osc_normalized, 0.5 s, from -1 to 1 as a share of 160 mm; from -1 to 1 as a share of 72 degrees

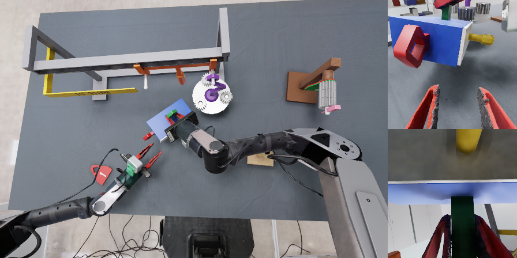R 439 106 139, 59 60 -54, -60 77 22, 18. L 326 177 75, 73 -64 -24, -67 -74 -2, 36. Camera 304 -8 717, 15 7 -99, -2 -100 -7

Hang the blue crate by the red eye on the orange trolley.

[0.051, -0.009, 0.020, 0.281, 0.111, -0.172, 0.94, 0.000, 0.000, 0.000, 0.000, 0.000, 0.000, 0.27]
